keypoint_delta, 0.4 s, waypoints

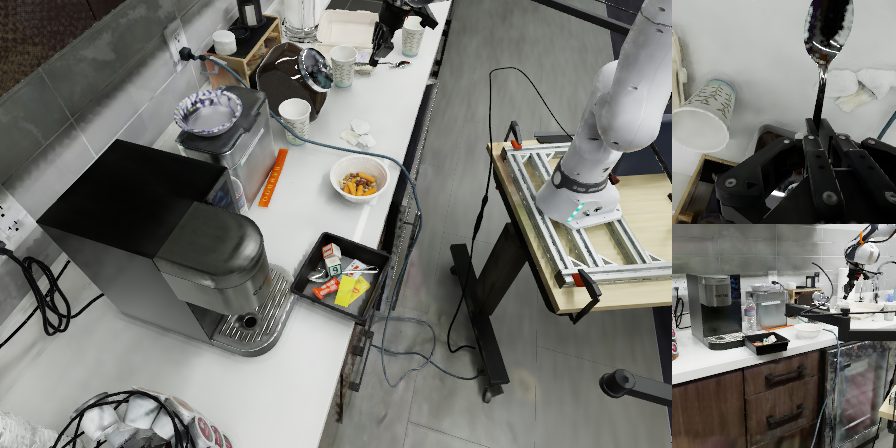R 107 655 1072, -29 96 -2, 12 1 -99, 10. Camera 833, 0 80 60, 100 0 0

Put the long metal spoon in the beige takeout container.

R467521667509501492503500511
